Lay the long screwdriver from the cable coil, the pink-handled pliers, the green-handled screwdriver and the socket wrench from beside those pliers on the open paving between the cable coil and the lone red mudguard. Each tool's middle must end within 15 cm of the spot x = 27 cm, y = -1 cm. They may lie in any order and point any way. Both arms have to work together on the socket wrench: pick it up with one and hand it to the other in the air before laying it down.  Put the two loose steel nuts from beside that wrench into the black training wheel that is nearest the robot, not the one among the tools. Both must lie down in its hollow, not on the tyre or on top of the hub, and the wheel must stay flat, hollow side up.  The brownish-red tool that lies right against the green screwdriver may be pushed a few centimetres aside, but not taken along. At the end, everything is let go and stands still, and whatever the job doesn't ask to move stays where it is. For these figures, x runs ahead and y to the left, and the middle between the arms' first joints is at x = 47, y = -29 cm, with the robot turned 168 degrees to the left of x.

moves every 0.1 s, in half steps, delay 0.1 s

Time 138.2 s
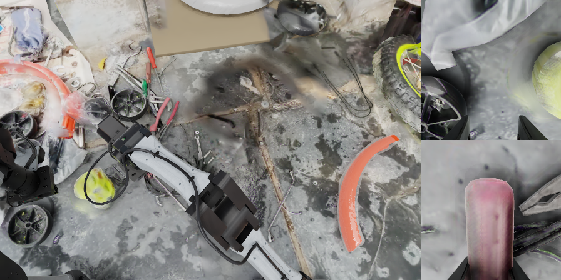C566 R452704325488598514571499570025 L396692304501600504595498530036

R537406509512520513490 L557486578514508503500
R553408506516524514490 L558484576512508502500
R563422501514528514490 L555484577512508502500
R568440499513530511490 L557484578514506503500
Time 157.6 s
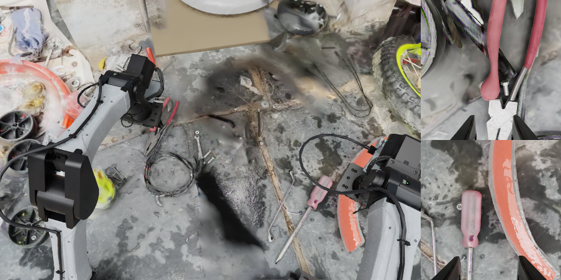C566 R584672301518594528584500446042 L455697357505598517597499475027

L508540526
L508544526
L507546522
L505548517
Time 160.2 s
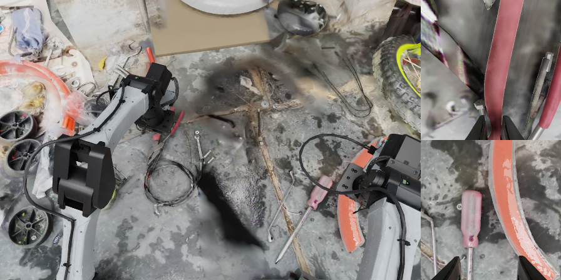C566 R584672301518594528584500446042 L462708355501600507596501471013

L549404507523498489490
L540406508523498489490
L535410510523498489490
L528414512522496491490
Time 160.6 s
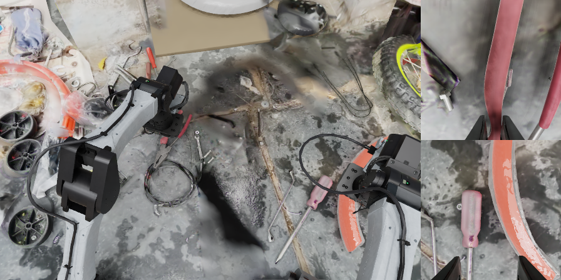C566 R584672301518594528584500446042 L467707352501600507595501470013

L527414514520496490490
L529414515521496488490
L527414514521498488490
L527414514521498488490
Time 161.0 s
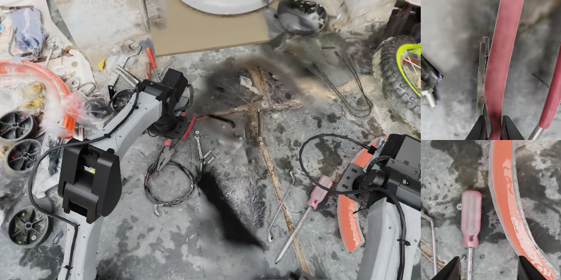C566 R584672301518594528584500446042 L470707350501600506595501469013

L526414516523498489490
L523414519523498489490
L518414521520496490490
L513414524520496490490
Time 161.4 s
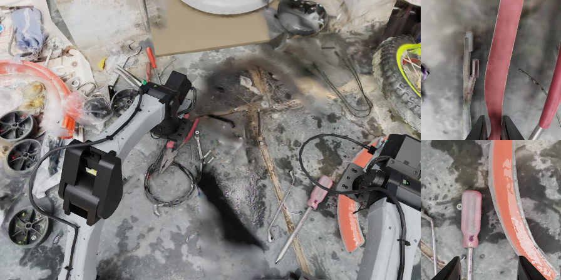C566 R584672301518594528584500446042 L472707349502600507595501469013

L512414526521496488490
L512414526523496489490
L512414526520496490490
L511420523520498490490
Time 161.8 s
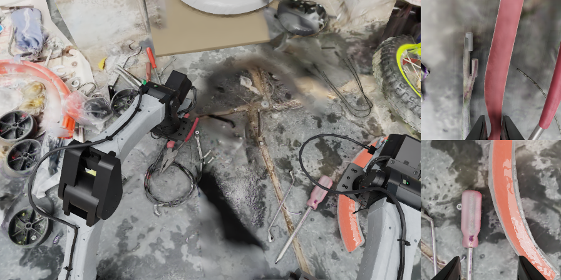C566 R584672301518594528584500446042 L472705349502600508595500469013

L510438520515498493490
L507458517510500495490
L504480512507500498490
L501496503
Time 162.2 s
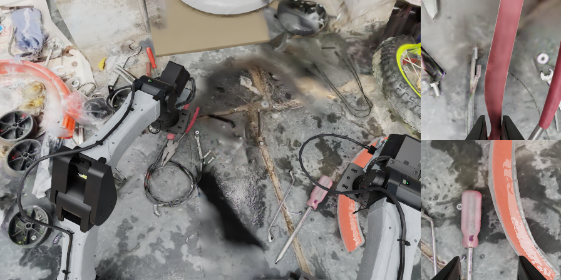C566 R584672301518594528584500446042 L474696352506599516595499470013

hold
hold
L517500487
L534500476500504500490
L554500462
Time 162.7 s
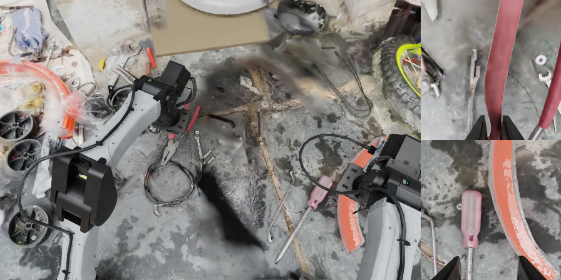C566 R584672301518594528584500446042 L475696352505599516595500470013

L564504453498506499490
L563510448
L557516448496502501490
L554518451497502503490
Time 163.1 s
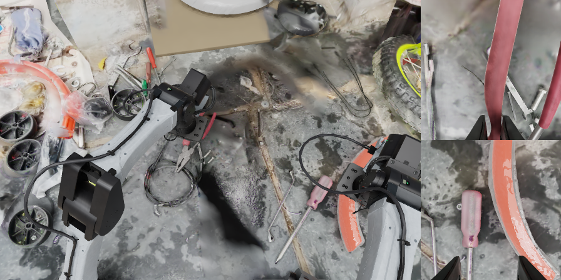C566 R584672301518594528584500446042 L487694345508598517594499465013

L551516452
L553512453497502503490
L554512451
L553512453497502501490
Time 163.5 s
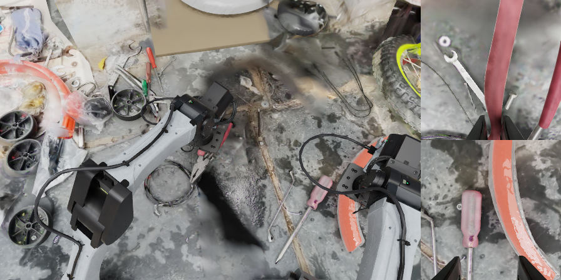C566 R584672301518594528584500446042 L498695337508598516593499462013

L556512456
L557512459499500502490
L559512459499500504490
L562518463499502504490
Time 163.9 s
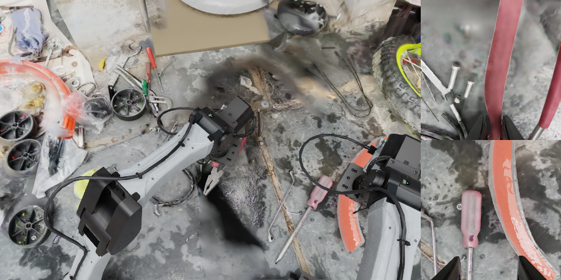C566 R584672301518594528584500446042 L506694330509598516592498460013

L561530465
L555558464495500507490
L549580464492500510490
L539600474492500510490
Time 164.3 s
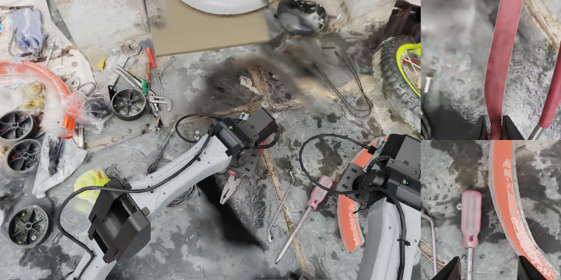C566 R584672301518594528584500446042 L518690323512598518590497457013

L533608484495500509490
L515612493495498509490
L498616493494498511490
L482604491493498514490
